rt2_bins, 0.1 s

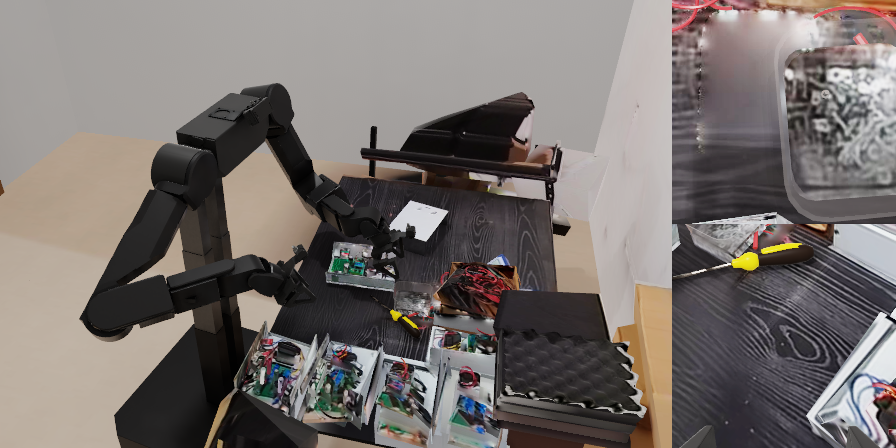R 417 -184 238, 55 56 -62, 71 -70 0, 49. L 543 169 107, 53 9 -84, 16 -99 0, 99. Base. Camera 934 -1241 1244, -32 76 -56, 92 39 0

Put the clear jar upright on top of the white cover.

0 128 128 128 128 128 128 127 131 121 129 127 129 128 0 128 128 128
